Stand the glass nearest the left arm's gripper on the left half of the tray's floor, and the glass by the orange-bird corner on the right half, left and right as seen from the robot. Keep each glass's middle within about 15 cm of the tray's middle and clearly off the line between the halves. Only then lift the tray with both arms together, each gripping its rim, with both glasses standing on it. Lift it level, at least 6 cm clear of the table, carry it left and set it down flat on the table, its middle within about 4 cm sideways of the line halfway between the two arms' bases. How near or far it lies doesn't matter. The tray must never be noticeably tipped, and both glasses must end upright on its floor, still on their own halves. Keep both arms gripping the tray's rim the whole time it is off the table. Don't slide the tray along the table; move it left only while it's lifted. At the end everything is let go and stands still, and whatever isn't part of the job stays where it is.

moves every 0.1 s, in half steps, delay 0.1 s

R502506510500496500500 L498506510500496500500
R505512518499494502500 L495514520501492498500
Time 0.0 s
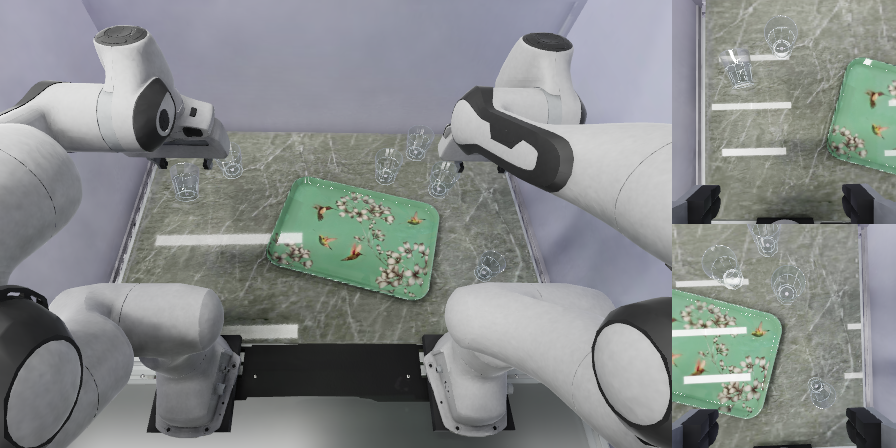C559 R576659375501600499600499500078e577573261 L422658373499600501600501502078e425575257

R509530539499484502494 L491530544501482498495
R514544561498476504494 L488548565500474496495
R516546562498476504500 L487550567498474495500
R518554572496474505496 L485556577494472493496
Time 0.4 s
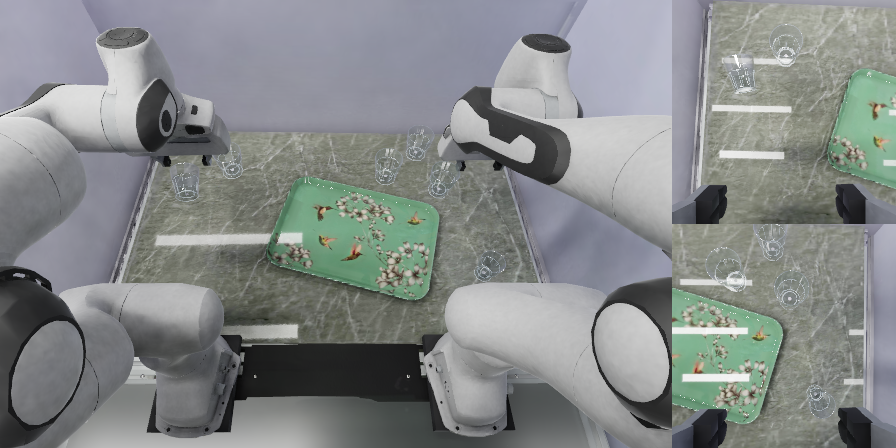C559 R577662380500600501600500508071e577571267 L421661378500600504600500510072e425573262

R520558577496472505495 L484560583494468493495
R519560583496468505500 L483562591496466494500
R519564588497468503500 L483566596496464494500
R520566591496466505495 L484568598497464492495
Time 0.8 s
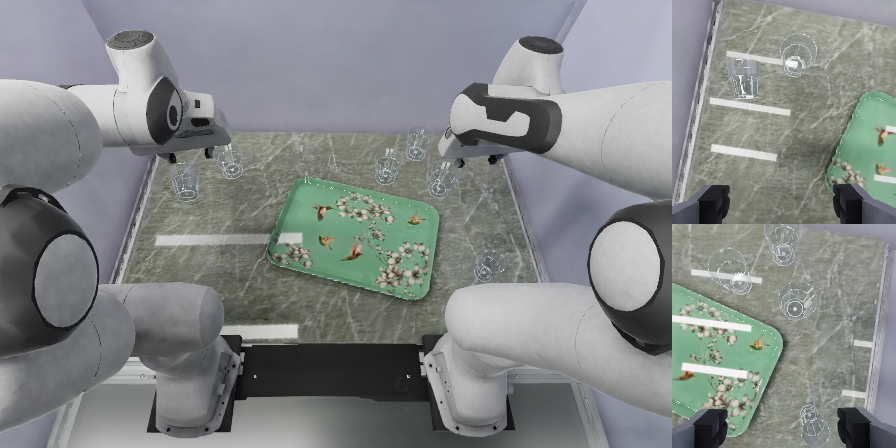C559 R580669390498600500598502521067e579568281 L419668389501600504597498524066e425569277

R520568591496468505495 L486568599497464492495
R519568590496468505494 L486568599497464492494
R518570592496468505500 L484570598497462492500
R516570591498468505500 L485570596497462492500
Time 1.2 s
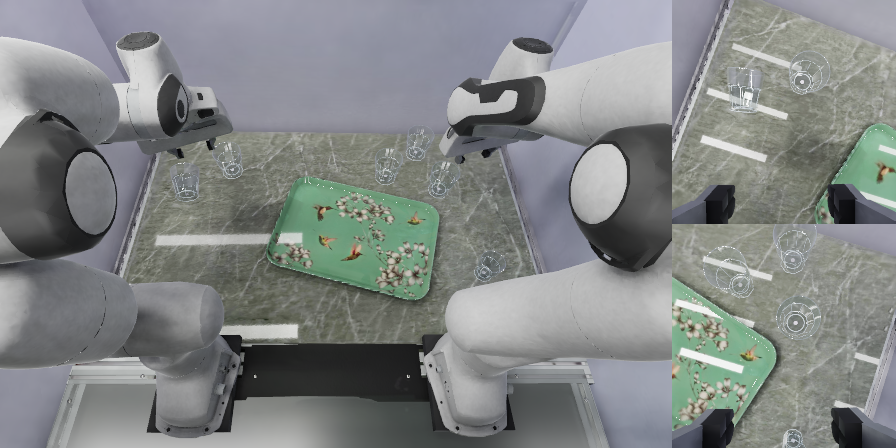C559 R583678401497600498593504536050e579567299 L417676401504600505592495540052e424568295

R518574587498466505500 L486574595497462492496
R517578584497466507495 L485578592497462492500
R518580581498466505495 L486582588499464493500
R516586575498470505495 L486588584498466495506
